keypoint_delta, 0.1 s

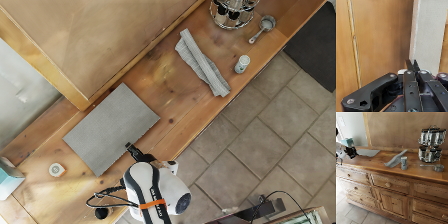R -141 1129 145, -55 61 57, -43 -79 43, 3. Camera 1160, 0 97 24, 100 0 0

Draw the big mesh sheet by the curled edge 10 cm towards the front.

R536499467498497501502504498
